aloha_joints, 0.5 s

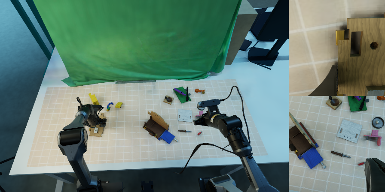R joints 13 62 -62 0 61 1, 270 -238 266, 56 11 -82, 20 -98 0, 0. L joints 4 110 -68 -3 47 17, 362 336 13, 6 -2 -100, -13 -99 1, 85. Camera -112 33 1027, 56 0 -83, -2 -100 -2
[0.077, 1.920, -1.181, -0.058, 0.822, 0.302, 0.85, 0.219, 1.079, -1.090, -0.003, 1.057, 0.010, 0.00]

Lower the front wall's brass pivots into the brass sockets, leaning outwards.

[0.066, 1.874, -1.218, -0.056, 0.899, 0.287, 0.44, 0.339, 1.071, -1.113, 0.000, 1.052, 0.060, 0.26]
